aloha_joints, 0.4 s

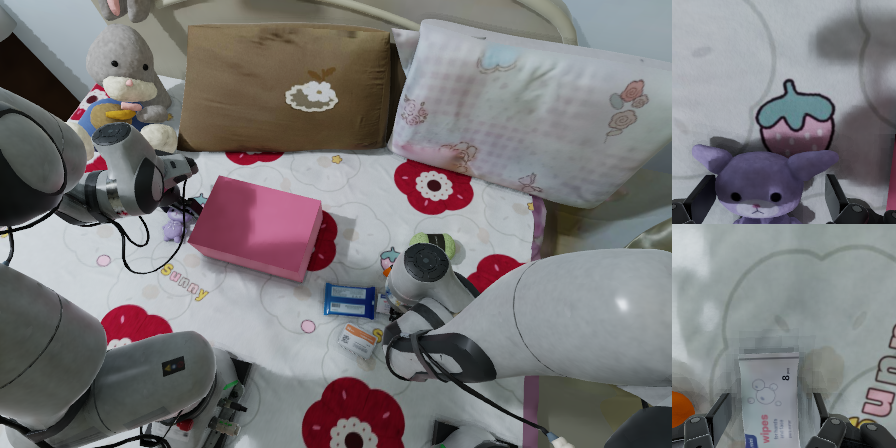R joints 22 11 13 -160 -17 169 137, 283 -85 18, -2 -4 -100, -100 -6 2, 70. L joints 33 16 0 -146 8 162 25, 376 548 19, -2 3 -100, 0 -100 -3, 89. Camera 104 23 867, 39 10 -92, 26 -97 0
[0.576, 0.285, 0.001, -2.556, 0.141, 2.835, 0.437, 0.99, 0.376, 0.191, 0.227, -2.795, -0.294, 2.951, 2.390, 0.78]

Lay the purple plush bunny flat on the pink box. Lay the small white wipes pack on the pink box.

[0.572, 0.281, 0.021, -2.565, 0.181, 2.850, 0.431, 1.00, 0.394, 0.199, 0.217, -2.793, -0.295, 2.959, 2.396, 0.78]
